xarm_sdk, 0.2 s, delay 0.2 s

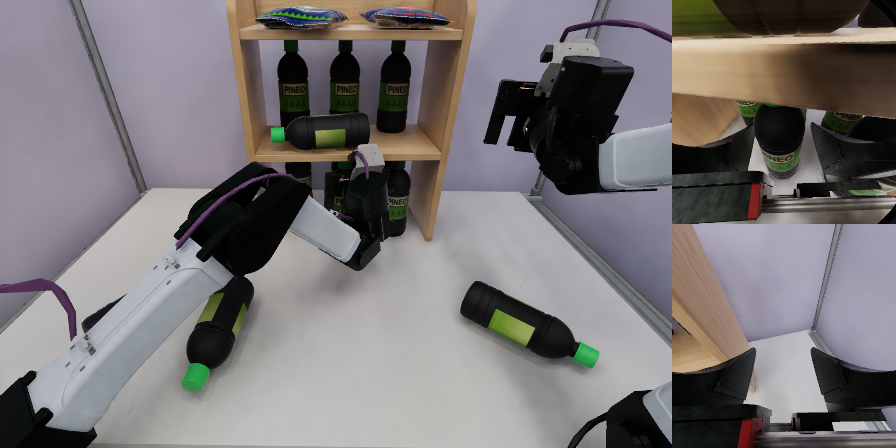R 456 -322 287, 97 -25 5, -25 -97 -2, 87. L 559 -15 109, 95 29 13, 29 -96 -1, 87. Camera -137 7 459, 84 0 -54, 0 -100 1
right.set_servo_cartesian([455.6, -321.8, 286.9, -23.4, -86.8, -171.2])
right.set_gripper_position(844)
left.set_servo_cartesian([558.6, -14.7, 109.2, -5.0, -82.3, -158.0])
left.set_gripper_position(844)

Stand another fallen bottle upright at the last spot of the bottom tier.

right.set_servo_cartesian([455.5, -321.8, 286.8, -24.2, -86.8, -170.5])
right.set_gripper_position(850)
left.set_servo_cartesian([499.0, -18.6, 86.4, -14.6, -84.2, -144.5])
left.set_gripper_position(849)
